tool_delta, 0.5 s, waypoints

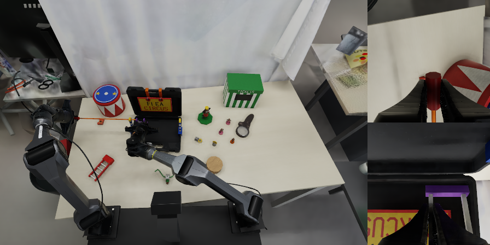R -202 849 543, 4 50 86, -100 0 4, 4. L -555 812 550, 1 87 49, 2 -49 87, 15. Camera 950, 0 84 54, 100 0 0

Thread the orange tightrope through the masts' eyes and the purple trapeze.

R500500500500500500496 L485500501500500501485
